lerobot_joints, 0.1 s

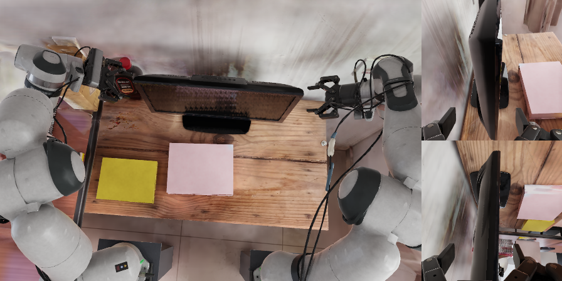R joints -32 30 8 -101 48 101 41, 599 -335 312, 6 82 -57, -100 2 -8, 80. L joints 20 28 0 -103 -52 102 136, 606 294 313, 4 -80 -59, -100 -1 -6, 80. Camera 135 -24 1401, 26 2 -97, 7 -100 0
{"right_j1.pos": -31.5, "right_j2.pos": 30.2, "right_j3.pos": 8.0, "right_j4.pos": -101.1, "right_j5.pos": 48.1, "right_j6.pos": 101.3, "right_j7.pos": 41.3, "right_grip.pos": 89, "left_j1.pos": 20.3, "left_j2.pos": 28.1, "left_j3.pos": 0.0, "left_j4.pos": -103.0, "left_j5.pos": -51.7, "left_j6.pos": 102.3, "left_j7.pos": 136.4, "left_grip.pos": 90}

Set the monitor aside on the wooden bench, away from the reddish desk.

{"right_j1.pos": -31.5, "right_j2.pos": 30.2, "right_j3.pos": 8.0, "right_j4.pos": -101.1, "right_j5.pos": 48.1, "right_j6.pos": 101.3, "right_j7.pos": 41.3, "right_grip.pos": 90, "left_j1.pos": 20.9, "left_j2.pos": 30.7, "left_j3.pos": -0.4, "left_j4.pos": -99.7, "left_j5.pos": -51.6, "left_j6.pos": 100.0, "left_j7.pos": 137.6, "left_grip.pos": 90}
